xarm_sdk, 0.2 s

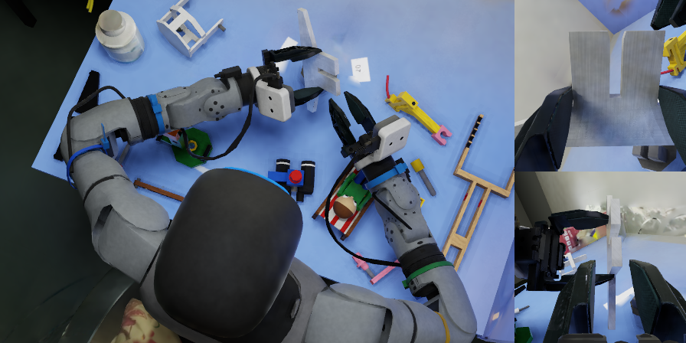R 309 -44 166, 64 76 8, 75 -61 -26, 25. L 343 9 161, 62 -78 -10, -57 -36 -74, 60. Camera -14 -32 1008, 20 8 -98, 36 -93 0
right.set_servo_cartesian([308.7, -43.8, 166.3, -71.9, -74.4, -57.6])
right.set_gripper_position(262)
left.set_servo_cartesian([343.3, 9.3, 161.3, -97.9, -42.0, -136.0])
left.set_gripper_position(622)

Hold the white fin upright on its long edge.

right.set_servo_cartesian([319.7, -33.4, 163.4, -74.6, -74.0, -55.0])
right.set_gripper_position(258)
left.set_servo_cartesian([343.1, 9.2, 161.5, -98.0, -42.0, -135.9])
left.set_gripper_position(201)
